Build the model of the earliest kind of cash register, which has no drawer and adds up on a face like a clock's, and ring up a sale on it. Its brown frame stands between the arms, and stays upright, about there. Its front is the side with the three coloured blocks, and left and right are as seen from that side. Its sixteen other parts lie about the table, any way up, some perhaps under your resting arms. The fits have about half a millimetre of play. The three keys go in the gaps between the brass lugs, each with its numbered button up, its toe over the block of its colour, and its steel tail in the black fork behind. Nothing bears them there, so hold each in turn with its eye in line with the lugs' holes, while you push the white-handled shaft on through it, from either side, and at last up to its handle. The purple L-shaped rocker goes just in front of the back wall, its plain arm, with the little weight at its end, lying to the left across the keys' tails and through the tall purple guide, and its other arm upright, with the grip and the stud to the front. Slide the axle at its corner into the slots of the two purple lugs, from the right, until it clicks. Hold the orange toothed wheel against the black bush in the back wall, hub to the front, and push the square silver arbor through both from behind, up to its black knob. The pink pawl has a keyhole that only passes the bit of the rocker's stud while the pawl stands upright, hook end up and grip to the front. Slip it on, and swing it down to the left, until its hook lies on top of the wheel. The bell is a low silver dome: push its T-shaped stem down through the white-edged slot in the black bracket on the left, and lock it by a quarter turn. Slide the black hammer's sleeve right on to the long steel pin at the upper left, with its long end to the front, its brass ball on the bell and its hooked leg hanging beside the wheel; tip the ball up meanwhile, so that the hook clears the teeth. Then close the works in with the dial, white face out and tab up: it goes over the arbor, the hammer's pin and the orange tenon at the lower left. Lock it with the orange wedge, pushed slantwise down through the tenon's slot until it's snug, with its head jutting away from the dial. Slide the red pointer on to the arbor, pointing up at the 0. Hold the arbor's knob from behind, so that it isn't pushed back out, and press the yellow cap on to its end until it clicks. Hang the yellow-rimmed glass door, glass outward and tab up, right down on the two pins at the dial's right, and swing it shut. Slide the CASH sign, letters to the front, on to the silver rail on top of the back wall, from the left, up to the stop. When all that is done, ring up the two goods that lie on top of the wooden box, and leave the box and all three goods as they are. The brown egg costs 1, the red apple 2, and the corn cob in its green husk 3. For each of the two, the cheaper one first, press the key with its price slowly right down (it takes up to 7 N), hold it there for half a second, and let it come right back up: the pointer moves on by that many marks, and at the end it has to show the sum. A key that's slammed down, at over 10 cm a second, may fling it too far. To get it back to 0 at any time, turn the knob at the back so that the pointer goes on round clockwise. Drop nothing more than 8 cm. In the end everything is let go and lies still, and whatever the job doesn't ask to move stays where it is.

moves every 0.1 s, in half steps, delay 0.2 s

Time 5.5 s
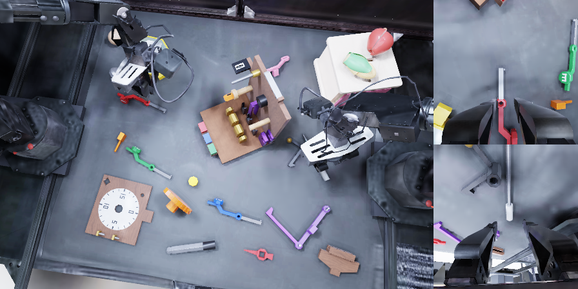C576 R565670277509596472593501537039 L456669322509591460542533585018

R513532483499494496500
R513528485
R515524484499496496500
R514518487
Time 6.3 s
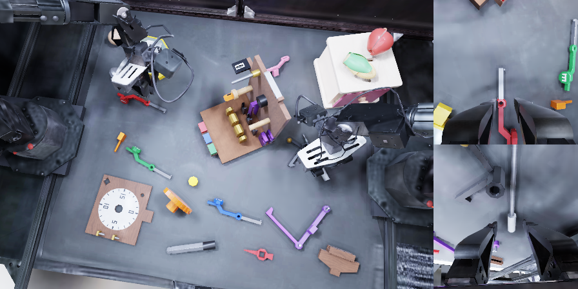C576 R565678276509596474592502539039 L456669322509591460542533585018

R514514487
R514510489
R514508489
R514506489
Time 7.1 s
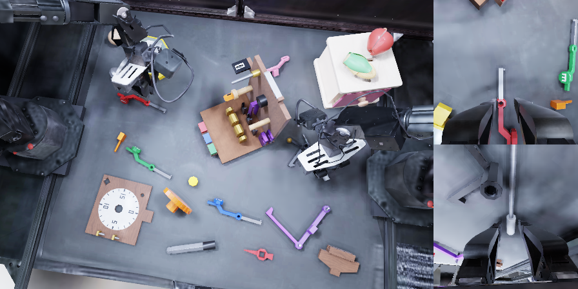C576 R566680275511596473592501539019 L456669322509591460542533585018

R503504497500500498488
R503502497500500500488
R502502498
R503504495
R503502497
R503502495
R503502495
R502504498
hold
R502502498
hold
R502502498
R502502498
R503504495
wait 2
R502490498
R501478496
R505456495
R505442497504500499490
R502426500509502504490
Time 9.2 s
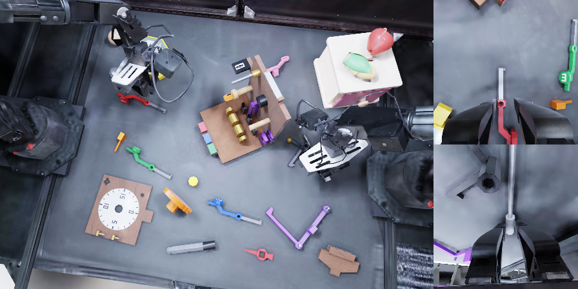C576 R567678274511595473592500540012 L456669322509591460542533585018

R498418500514506507490
R481398514512512518490
R467384526508518527490
R459374536505522532490
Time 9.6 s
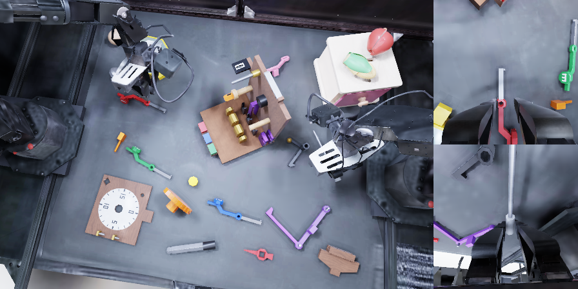C576 R568666273509597477593500537012 L456669322509591460542533585018

R455370538503526532490
R455368538503526532490
R455368536503526532490
R457368538503526532490
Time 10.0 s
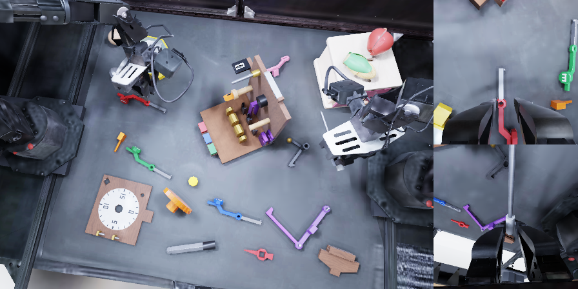C576 R562646278490597479595516526012 L456669322509591460542533585018

R457366536503524534490
R457364538503526534490
R457364538503524534490
R457364540503524534490
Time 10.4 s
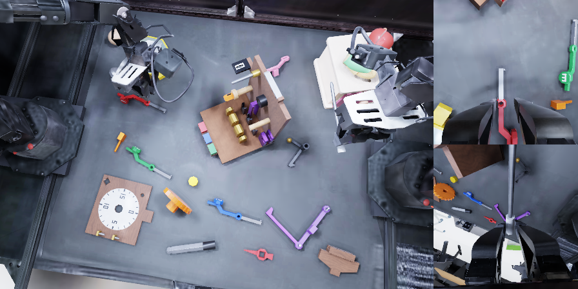C576 R555624283469594483593533513012 L456669322509591460542533585018

R457364538503524534490
R459366538503524532490
R459364538503524532490
R457366540503524532490
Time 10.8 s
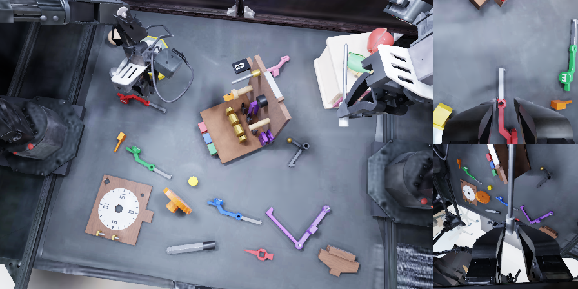C576 R547602289449586490586551500012 L456669322509591460542533585018

R457366540503524534490
R459364539505524534490
R460364541505526534490
R458366544505524532490
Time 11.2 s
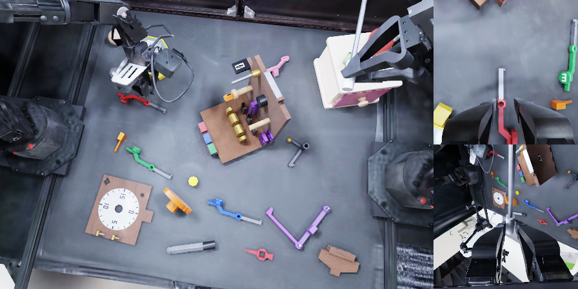C576 R540579295434575499575566489012 L456669322509591460542533585018

R456366544507524531490
R456380544506522527490
R454392543506520525490
R452416543502518520490
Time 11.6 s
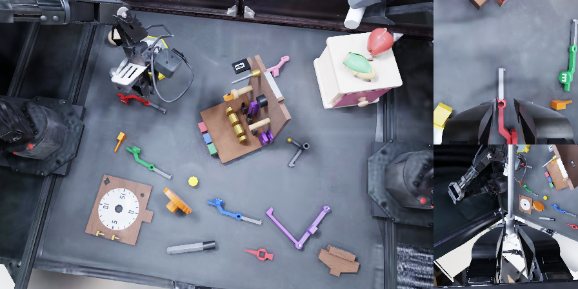C576 R533558302423562512559578479012 L456669322509591460542533585018

R450436544499518516490
R468460530500510510490
R485474514503504505490
R497484505
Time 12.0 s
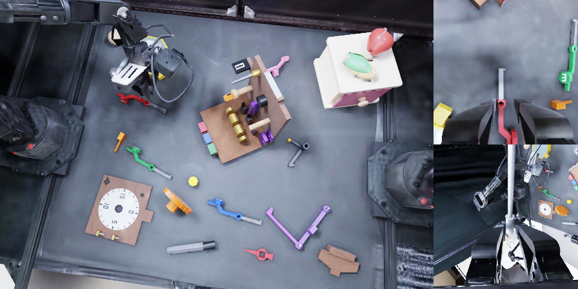C576 R525546309419555520549583472012 L456669322509591460542533585018

R500488500
R502488500
R502488500
R502490502
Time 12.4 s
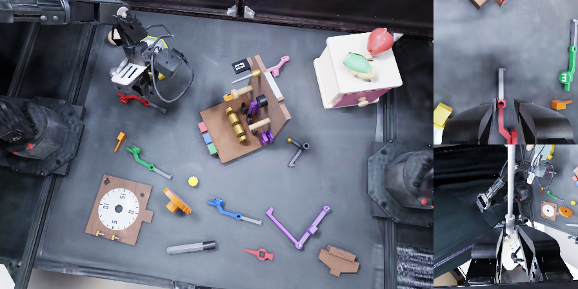C576 R523545310418554521548583472012 L456669322509591460542533585018

R500494502
R500496500
hold
hold
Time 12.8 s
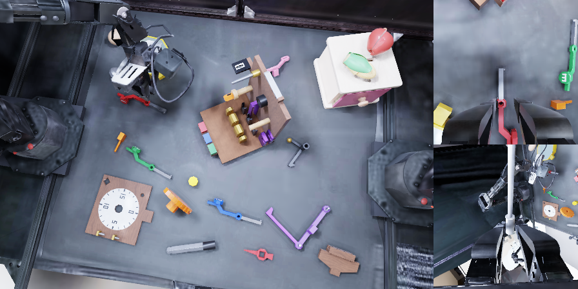C576 R524543310418553522547584473012 L456669322509591460542533585018

R479502517496504501490
R460502533492508502490
R446520544489510498490
R445534547489510494490
R461530535493508495490
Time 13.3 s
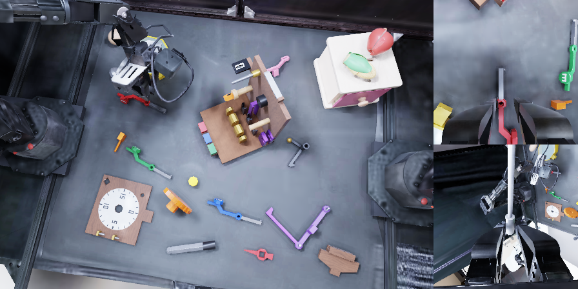C576 R519544314418553522546583469012 L456669322509591460542533585018

R468536530492504493490
R466544530492504491490
R463556537489506488490
R467560538489506488490
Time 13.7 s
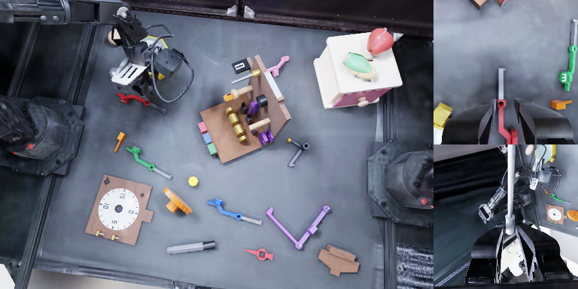C576 R511551320421558523548580462012 L456669322509591460542533585018

R469562535489504488490
R471562537489504488490
R484540528492504491490
R488542529492506491490
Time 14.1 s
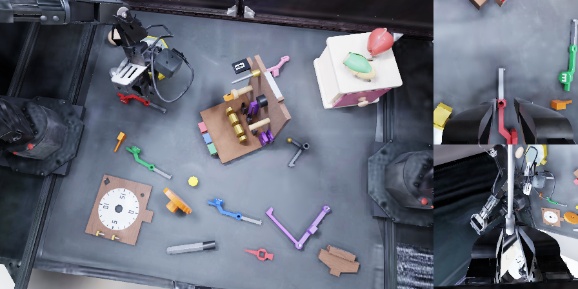C576 R504563326427565520553573456012 L456669322509591460542533585018

R487548534492506491490
R484560538490508490490
R490542531492506493490
R492544530492506491490
